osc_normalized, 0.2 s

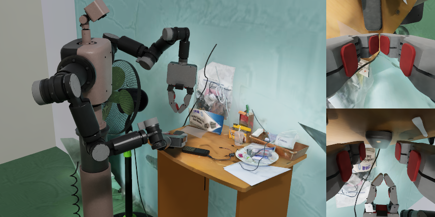R 406 93 33, 10 94 -31, -99 12 3, 70. L 406 209 121, -7 4 -100, -98 18 8, 10. Camera 530 -1713 842, -10 93 -34, 99 11 0

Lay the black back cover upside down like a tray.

[-0.001, 0.007, -0.016, -0.001, 0.002, 0.006, -0.43, 0.000, 0.000, 0.000, 0.000, 0.000, 0.000, 0.82]
